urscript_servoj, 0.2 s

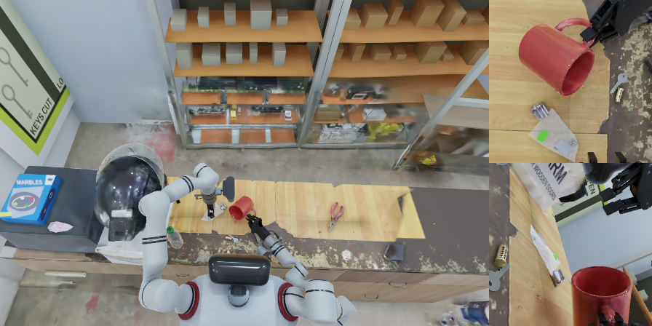R joints -4 109 -131 -85 -177 16 128, 394 -33 86, 77 62 -14, 34 -23 91, 10. L joints 80 68 -10 63 55 75 -134, 383 129 159, 1 0 -100, -100 -2 -1, 24. Camera -138 -9 1342, 55 0 -83, 2 -100 1
servoj([-0.0665, 1.9030, -2.2851, -1.4882, -3.0926, 0.2810, 2.2362]) # right
rq_move(216) # right
servoj([1.4023, 1.1899, -0.1732, 1.0990, 0.9558, 1.3004, -2.3436]) # left
rq_move(158) # left

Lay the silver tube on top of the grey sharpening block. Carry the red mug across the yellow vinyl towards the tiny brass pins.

servoj([-0.0727, 1.9124, -2.3020, -1.4272, -3.0013, 0.3683, 2.0758]) # right
rq_move(255) # right
rq_move(157) # left
